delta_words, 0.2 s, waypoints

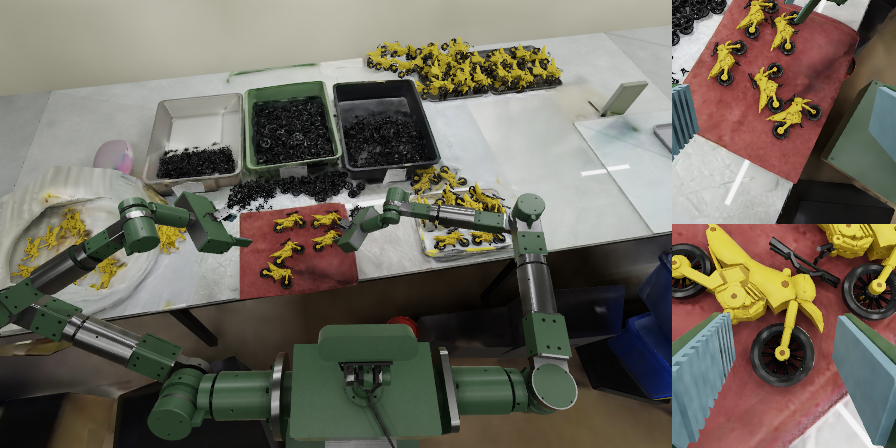R 7 1093 642, -49 82 28, 50 0 87, 49. L -261 812 496, 48 81 32, 55 1 -84, 86. Camera 1136, -1 85 53, 100 1 0

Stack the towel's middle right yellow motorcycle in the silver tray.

R left 2 down 22 away 1 tipaway 0 L down 3 tipnear 1 open 1
